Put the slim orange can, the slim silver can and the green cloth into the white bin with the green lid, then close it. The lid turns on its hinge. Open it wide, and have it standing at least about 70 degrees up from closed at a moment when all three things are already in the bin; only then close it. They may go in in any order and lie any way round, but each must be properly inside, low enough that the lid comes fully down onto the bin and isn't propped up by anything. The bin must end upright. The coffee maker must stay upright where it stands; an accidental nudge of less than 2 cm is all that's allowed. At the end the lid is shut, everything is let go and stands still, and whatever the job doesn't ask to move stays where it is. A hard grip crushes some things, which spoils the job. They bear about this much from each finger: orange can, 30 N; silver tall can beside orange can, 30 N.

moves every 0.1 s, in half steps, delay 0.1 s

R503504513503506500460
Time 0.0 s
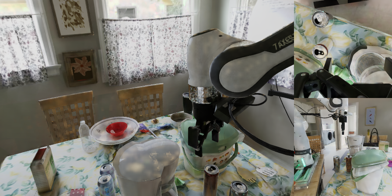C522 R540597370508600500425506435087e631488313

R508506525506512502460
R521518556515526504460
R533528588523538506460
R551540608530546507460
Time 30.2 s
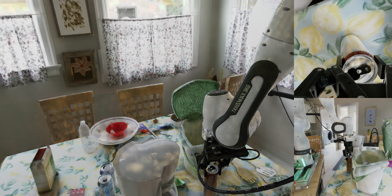C522 R555647397500600500400500494056e603491347

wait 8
R500484497
R500468497
R501426498500502500500
R504386501
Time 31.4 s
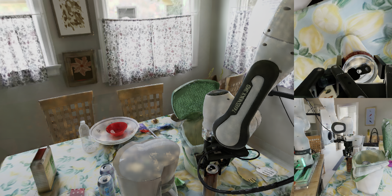C522 R554646397500600500400500493056e604490345

R506344505498510499500
R505314507500514500500
R502300507499520502500
R502296504496522502500
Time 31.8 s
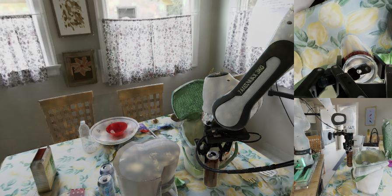C522 R555628399501600501400502496056e614487333

R503310513496524502500
R502326523494526501500
R502356544494532501500
R501380561492534501500
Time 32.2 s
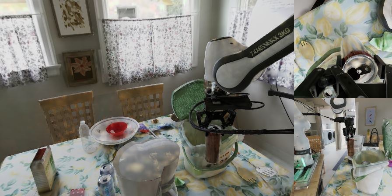C522 R556601403502600503400501508056e625487319

R501414589490540499500
R501438611490544499500
R501468626488546498500
R501490636487544497500
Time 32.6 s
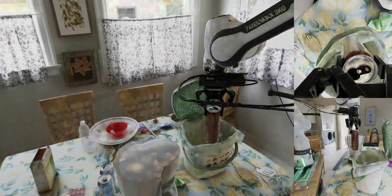C522 R558588415501600503404500527056e624487320

R500502625487540497500
R497506612488534495500
R494502581490524497500
R492496556491518495500
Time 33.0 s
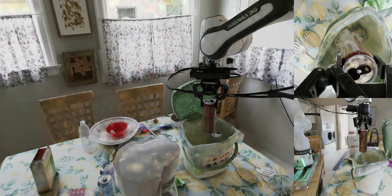C522 R560589433502600501411501545056e617487333

R493492530493510496500
R494488516494506498500
R498486506494504498500
R499486502494502498500
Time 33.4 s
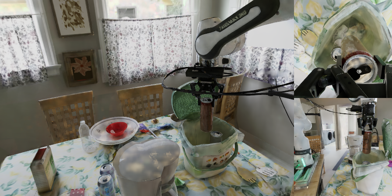C522 R559590438502600499413502549056e614488339

R500486500494502498500
R500488500494502498500
R499490502
R496496502
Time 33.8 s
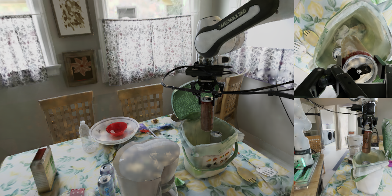C522 R560588438503600498414504550056e614488339

R494500501
R494502498
R494502498
hold
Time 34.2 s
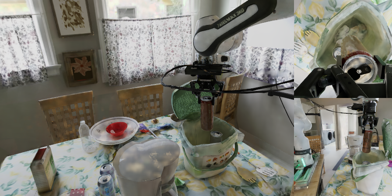C522 R559588439504600497414505550056e613488340

hold
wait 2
R501514498
R501532498
R500570500
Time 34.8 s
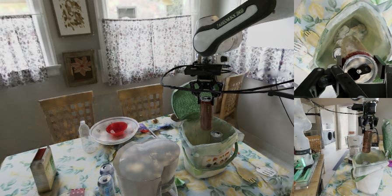C522 R559588439504600496414505550056e613488341

R497604500
R497630503
R497642503
R497644503
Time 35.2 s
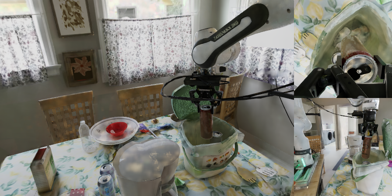C522 R559601438505600495414506550056e610489345

R498642506
R498632506
R498624506
R501608506
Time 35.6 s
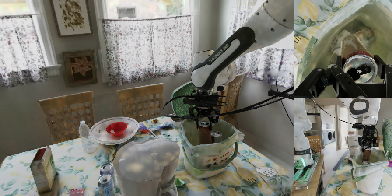C522 R559622439505600495414507550056e606493354

R501594506505500504500
R501570506505500504500
R501552506505500504500
R502528504505500504510
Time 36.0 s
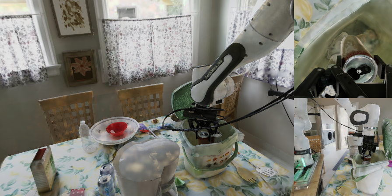C522 R558635439505600495414507550056e602497361

R502514504505500504510
R502504504505500504508
R502502504505500504500
R502502504505500504500
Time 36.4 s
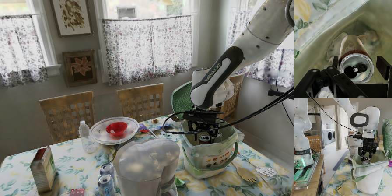C522 R558638439505600495414507550066e601498362

R502502504505500504500
R504502501
R504502498
R503500497
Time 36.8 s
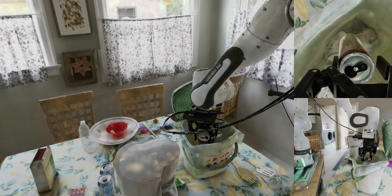C522 R558638440504600496414505551066e601498363

R499498494
R498496496
R498496496
R500494497
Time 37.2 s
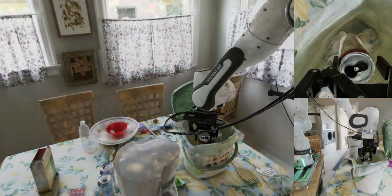C522 R559639440503600497414504551066e601498363

R501496498
R501496498
hold
hold
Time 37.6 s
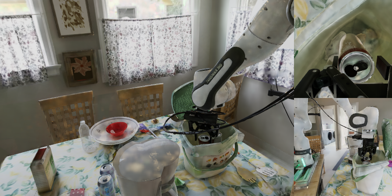C522 R559638439503600497414504550066e601497362

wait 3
R500486497
R498472493
R496438483
R495408472
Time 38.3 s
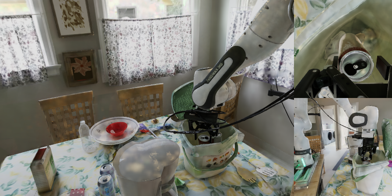C522 R558636440502600497413503550066e602497361

R469394456498500496500
R442392441499500494500
R408412436496498492500
R385434438492496491500
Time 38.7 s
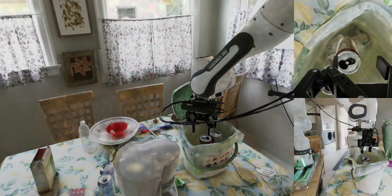C522 R553622435502600497412503548066e605493353

R372460450485494490500
R364478467482492490500
R356500479478490492500
R348520485474490494500
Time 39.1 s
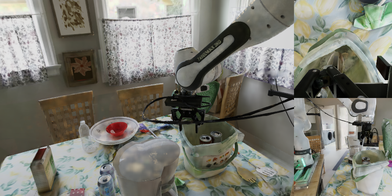C522 R535614425505600493410508542066e602493350

R344542490471490494477
R343558491470488493477
R348578495470488493480
R352592499471486494491
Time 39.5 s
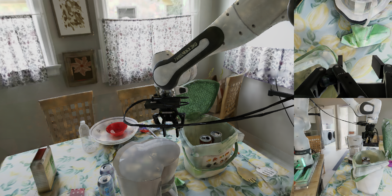C522 R515617421508598483407514534048e591500360

R365610502471486494500
R378622505473486495500
R397632508474488497500
R411634509477490496500
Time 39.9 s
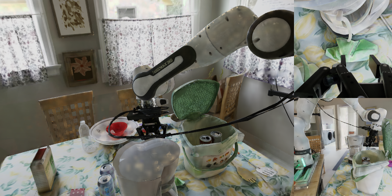C522 R498630420511595472405518524043e578516372

R431622510481492497500
R445606509486494498500
R460578508488496498500
R469554506493498496500
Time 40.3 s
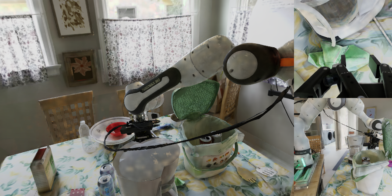C522 R490647420513593465404520518043e570533379

R477532502495498496500
R483518499
R488512498
R493510496
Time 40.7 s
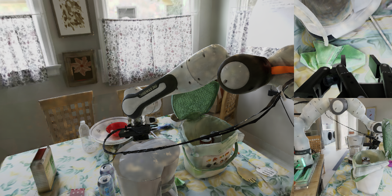C522 R488651421512592464403520517043e567539381

R495512496
R494512498
R497510500
R499506504
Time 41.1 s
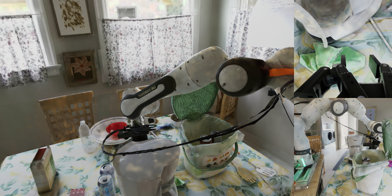C522 R487652420514592463404521516043e566541381

R502502504
R502498504
R502496501
R501496498
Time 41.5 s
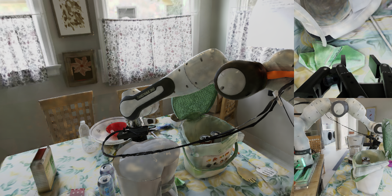C522 R487653421515592463404522516043e566542380

R501498496
R501498496
R503498497
R503498497
R503498497
R503498497
R504498498
R504498498
R504498498
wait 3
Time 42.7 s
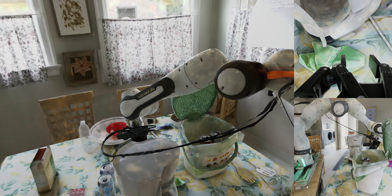C522 R487653421514592463404522517043e566542380

hold
hold
hold
hold
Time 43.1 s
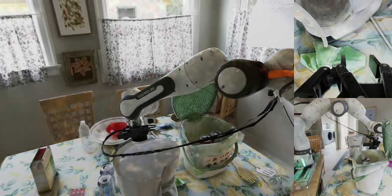C522 R487652421515592463404522517043e566542380

hold
R497502503
R495518503
R493532505497500503500
R489556507
R485578508495500503500
R483590511496500505500
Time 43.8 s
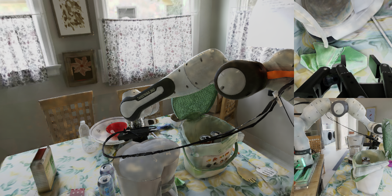C522 R488655420515591462404523517043e565543381

R480594517495498506500
R481590520496498507500
R482586521496496507500
R483572520498496509500
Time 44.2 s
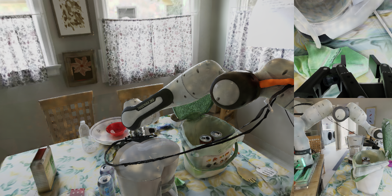C522 R488666420515590460404524517043e564551382

R482562519499496507500
R483550517499498507500
R483540517501498506500
R484532516501498506487
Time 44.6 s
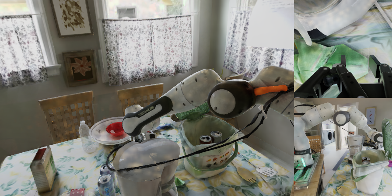C522 R488673421515590459404523516043e563558383

R484528513501496506487
R485522511501496506460
R485520511501496506469
R487518510501496506470
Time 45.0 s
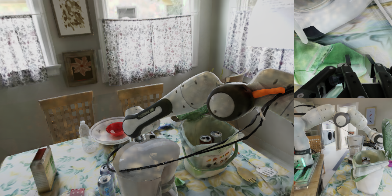C522 R488675421514590459404523516024e563560383

R488518508500496503481
R488518508500496503483
R491520505500496503486
R492518504500498503486
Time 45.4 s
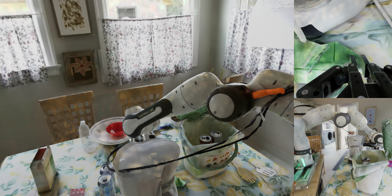C522 R487675422514590459404522516013e563561383

R492514504500498503486
R492512504
R492512504
R492512504
R492512504
R492512504
R492512504
R492512504
R492512504
R492512504
R492512504
R492512504
R492512504
R493496505
R492478506
R494438508503498503490
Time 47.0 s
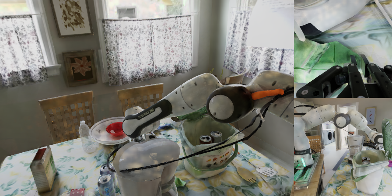C522 R487676422514590459404521515013e563561383

R495398509
R499360507507494504490
R507334501509494502490
R518324494512492502490
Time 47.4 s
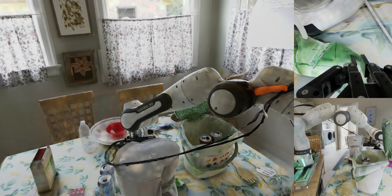C522 R484666425511592462403518515013e563555382

R527326489513492503490
R537332484516490503490
R543338483519490503490
R546342486523488506490
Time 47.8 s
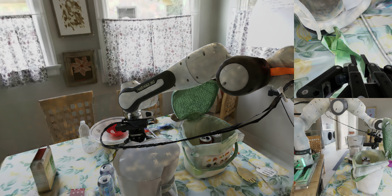C522 R483642425509594468402514513013e567537379

R547346487528488507490
R554348485531486510490
R558350483532484511490
R571352481532482514490
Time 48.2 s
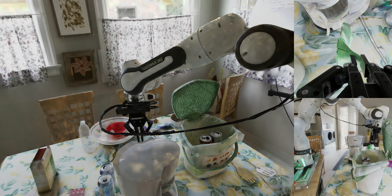C522 R485620425506598479401508510013e575519372

R579356480534482515490
R595364480534482515490
R608370480534480515490
R626390480532482514490
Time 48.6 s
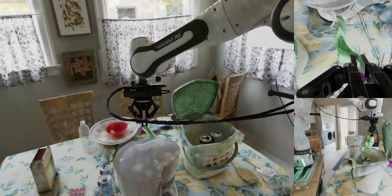C522 R492599424498600493400498504013e587502360

R637406479529484512490
R633436478524488509490
R623456478516490508490
R595476480510494506490
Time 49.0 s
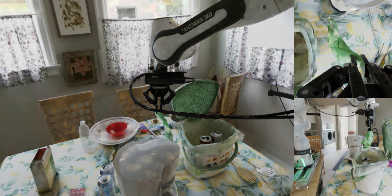C522 R507586423492600505400492496013e601491346

R572486485507496504490
R543494489506496502490
R523496491506496502490
R512496495505496504490
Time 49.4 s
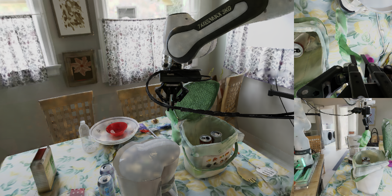C522 R517584422491599507400492495013e608488338

R508494496
R507492498
R507492498
R507492498
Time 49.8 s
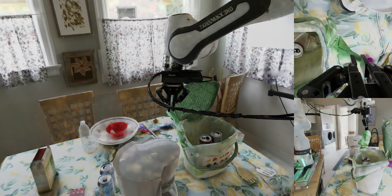C522 R518584421491599508401491494013e608488337

R505494497
R503498497
hold
hold
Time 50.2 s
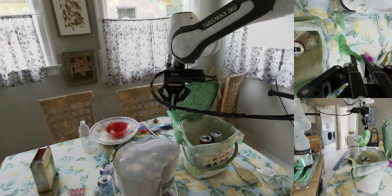C522 R519583421490599509401490493013e610488335

R496502502
R496502502
R496500502
R496500502
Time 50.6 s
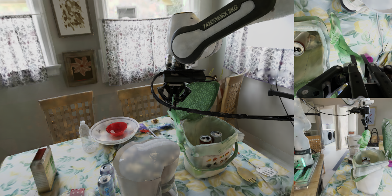C522 R519583421490599509401490493013e610487335

R496500502
R497500503
R497500503
R497500503
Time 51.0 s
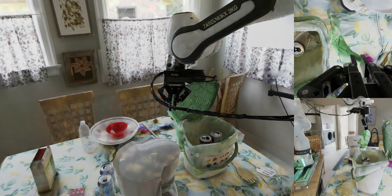C522 R519583421490599509401490493013e610488335

R497500503
R496500502
R496500502
R496500502
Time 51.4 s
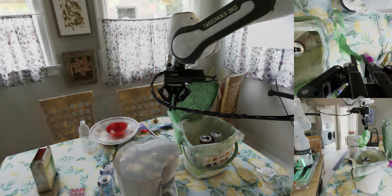C522 R519583421490599509401490493013e610488335

hold
hold
hold
hold
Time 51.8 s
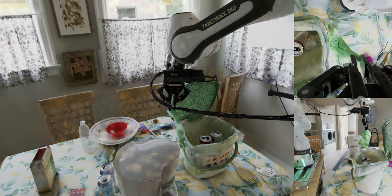C522 R518583421489599509401490493013e609488335

hold
hold
hold
hold
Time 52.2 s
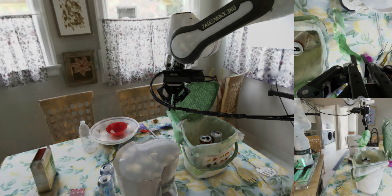C522 R518583421489599509401490493013e609488336

hold
hold
hold
hold
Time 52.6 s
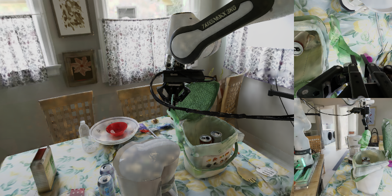C522 R518583421489599509401490493013e609488336

hold
hold
hold
hold
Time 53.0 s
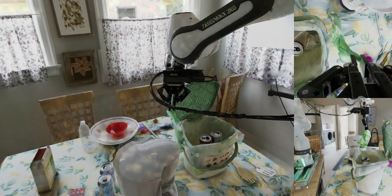C522 R518583421489599509401490493013e609488336

hold
hold
hold
hold
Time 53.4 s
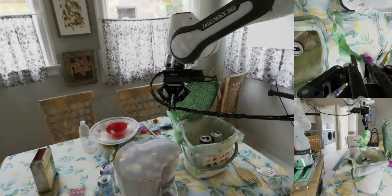C522 R518583421489599509401490493013e609488336

hold
hold
hold
hold
